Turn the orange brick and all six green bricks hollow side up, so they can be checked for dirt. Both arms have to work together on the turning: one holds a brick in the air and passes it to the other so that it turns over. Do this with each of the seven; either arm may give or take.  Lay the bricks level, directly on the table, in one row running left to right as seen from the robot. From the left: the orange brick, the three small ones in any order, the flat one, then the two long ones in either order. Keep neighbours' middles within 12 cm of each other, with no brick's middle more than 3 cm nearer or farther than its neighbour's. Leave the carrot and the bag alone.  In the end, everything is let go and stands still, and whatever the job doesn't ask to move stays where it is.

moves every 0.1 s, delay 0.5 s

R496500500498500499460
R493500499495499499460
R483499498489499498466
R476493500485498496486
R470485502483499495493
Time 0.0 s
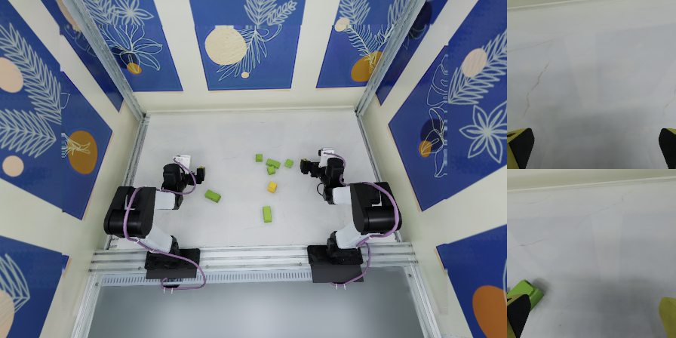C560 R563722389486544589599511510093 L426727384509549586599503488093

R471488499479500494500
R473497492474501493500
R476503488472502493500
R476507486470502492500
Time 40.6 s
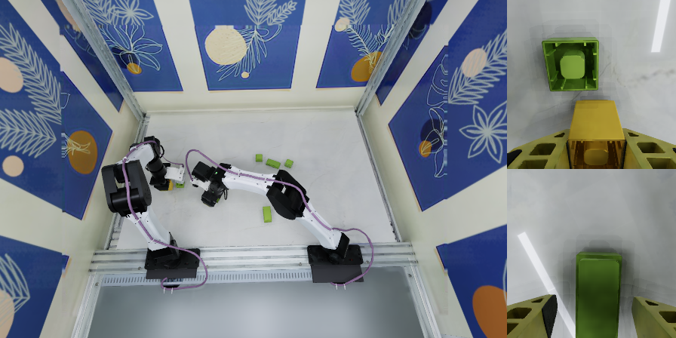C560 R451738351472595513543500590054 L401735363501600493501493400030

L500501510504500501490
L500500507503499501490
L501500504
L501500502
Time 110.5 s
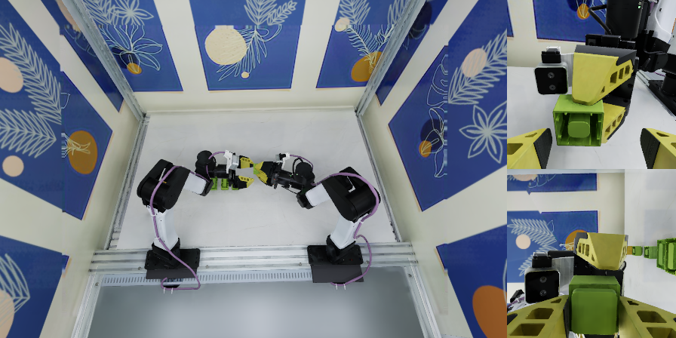C560 R496701364406502534501600498031 L498703361600502495496492400066

L503489511507497497500
L502490509506497497500
L501493506505498498500
L500496503503499499500
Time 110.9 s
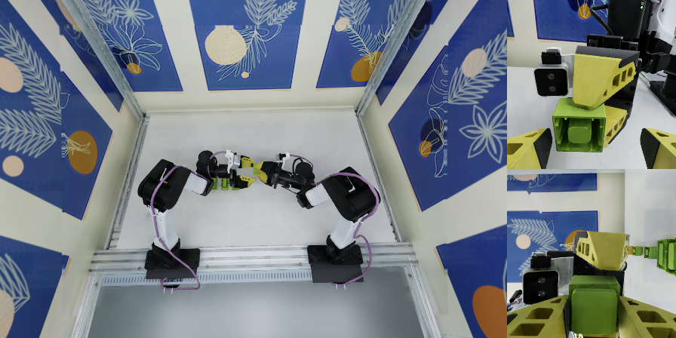C560 R496701364406502534501600498031 L499703361600502496496491400066

hold
hold
hold
hold
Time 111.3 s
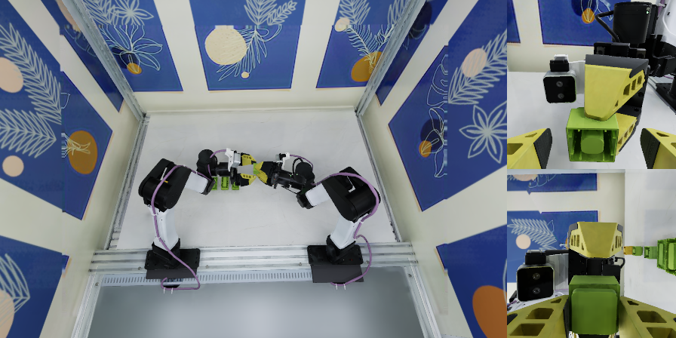C560 R496701364406502534501600498031 L500701363600500498498496400066

hold
hold
L500501500500500500460
L500501500500500500460
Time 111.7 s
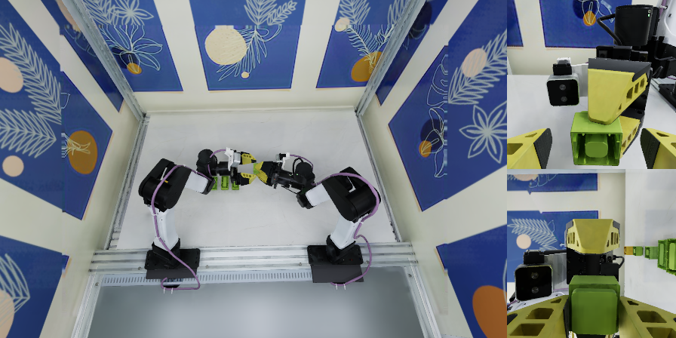C560 R496700364406502534501600498031 L500700364600499499499497400066

L500501500500500500460
L500501500500500500470
L500501500500500500471
L500501500500500500471
hold
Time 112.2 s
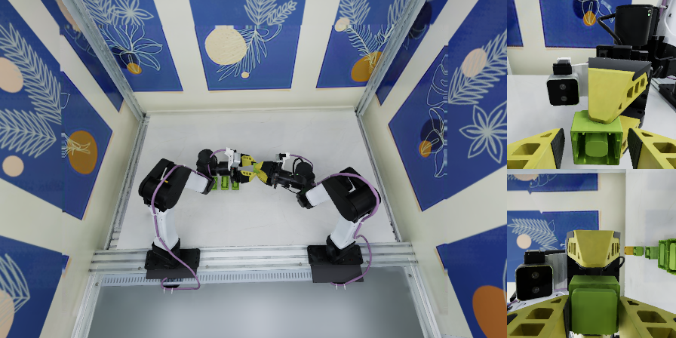C560 R496700364406502534501600498031 L500700364600499499499497400039

hold
hold
hold
hold
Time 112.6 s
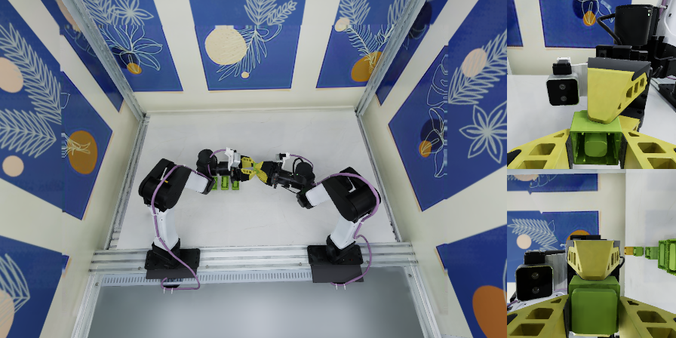C560 R496700364406502534501600498031 L500700364600499499499497400031

R500500500500500500524
R500500500500500500524
R500500500500500500521
hold
L499498500
L499498500
R501499500 L498498500
R503499499 L496498500
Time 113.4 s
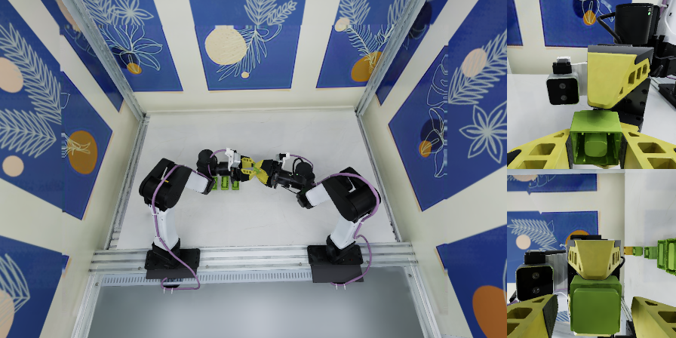C560 R496701364406502534501600498053 L500701364600500499499497400031

R512499496 L486500500500500503490
R521500493 L477502499500500506490
R531503487 L466505499499500513490
R537506483 L460507495498502518490
R530505482500497500500 L459513489496504523490
R522503483500496500500 L460520487494505526490
R510501485501495500500 L457525484491505529490
R505500488501495500500 L452525481491504532490
